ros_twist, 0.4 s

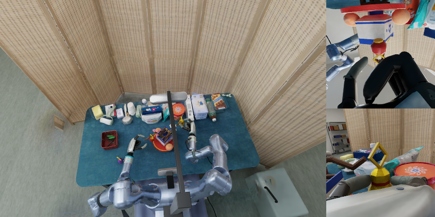R 498 -147 160, 70 72 4, 72 -69 -11, 30, tips -9 92 119, -23 123 145, -32 80 99, -43 85 79, -59 88 69. L 378 148 141, 29 -95 11, 95 30 7, 49, tips 16 87 127, 33 134 145, 27 81 76, 46 85 70, 60 86 57. Camera -117 35 1324, 54 -3 -84, -8 -100 -2

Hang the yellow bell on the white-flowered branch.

right_twist: {linear: {x: -0.038, y: 0.028, z: -0.004}, angular: {x: 0.07, y: -0.15, z: 0.17}}
right_gripper: {position: 0.000}
right_thumb: {thumb_x: 0.000, thumb_y: 0.000, thumb_z: 0.000}
right_index: {index_x: 0.000, index_y: 0.000, index_z: 0.000}
right_middle: {middle_x: 0.000, middle_y: 0.000, middle_z: 0.000}
right_ring: {ring_x: 0.000, ring_y: 0.000, ring_z: 0.000}
right_little: {little_x: 0.000, little_y: 0.000, little_z: 0.000}
left_twist: {linear: {x: 0.000, y: 0.000, z: 0.000}, angular: {x: 0.00, y: 0.00, z: 0.00}}
left_gripper: {position: 0.055}
left_thumb: {thumb_x: 0.000, thumb_y: 0.000, thumb_z: 0.000}
left_index: {index_x: 0.000, index_y: 0.000, index_z: 0.000}
left_middle: {middle_x: 0.000, middle_y: 0.000, middle_z: 0.000}
left_ring: {ring_x: 0.000, ring_y: 0.000, ring_z: 0.000}
left_little: {little_x: 0.000, little_y: 0.000, little_z: 0.000}
